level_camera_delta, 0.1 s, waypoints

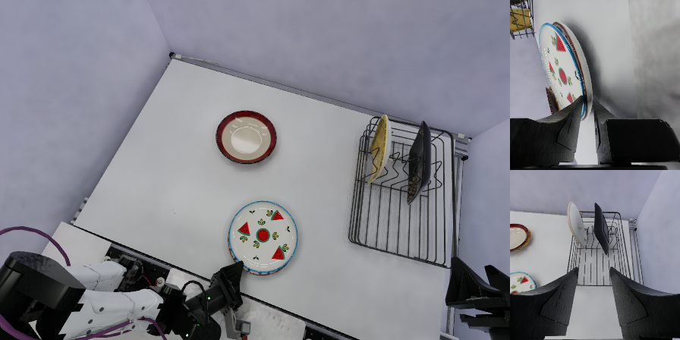R 350 411 -17, 23 23 94, 97 -1 -24, 48. L -49 723 -32, 76 52 38, -34 83 -45, 15. Camera 748, -1 94 34, 100 1 0

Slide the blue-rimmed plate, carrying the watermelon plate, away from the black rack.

R501505503498499502501 L490494508502496498485
